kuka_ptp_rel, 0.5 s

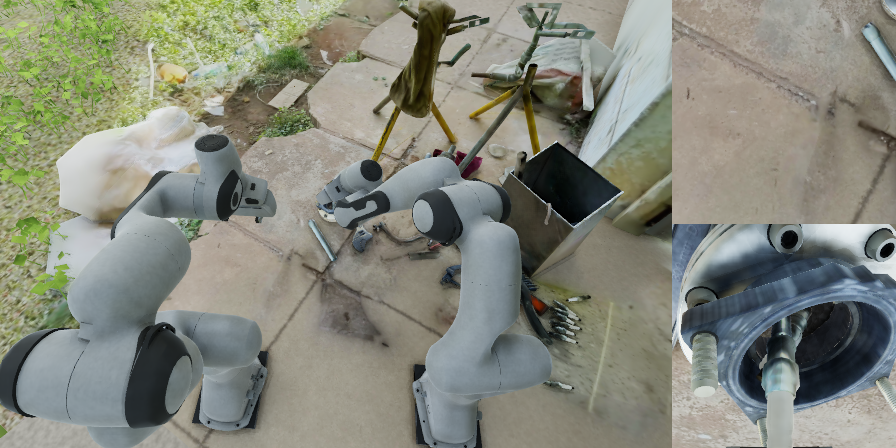R joints 10 45 19 -106 -17 181 -143, 628 65 115, 40 40 -83, -71 71 0, 10. L joints -1 -38 0 -158 -1 120 44, 333 299 324, 1 -1 -100, 2 -100 1, 78. Camera -196 8 1134, 55 3 -83, 8 -100 1

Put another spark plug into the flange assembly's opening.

R: PTP_REL {A1 0.47, A2 1.25, A3 -0.84, A4 -0.16, A5 -0.12, A6 1.52, A7 -0.06}
R: GRIP(3.0)
